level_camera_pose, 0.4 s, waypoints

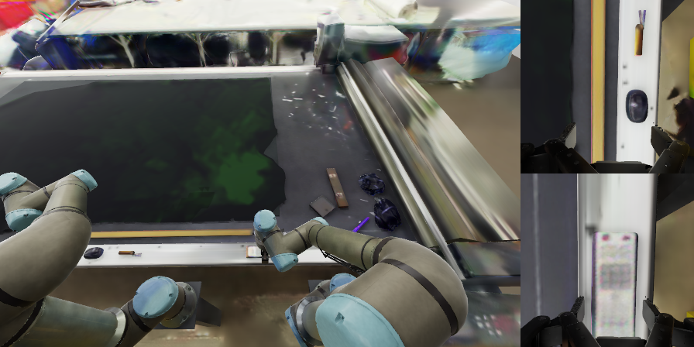R 6 956 309, 0 100 -1, 0 -1 -100, 72. L -775 811 368, 0 100 0, 1 0 -100, 87. Camera 974, -1 78 62, 100 2 0
R501739327500600499500499400072 L306703342500600500501500400087

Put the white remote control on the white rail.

R501728329500600500500500400087
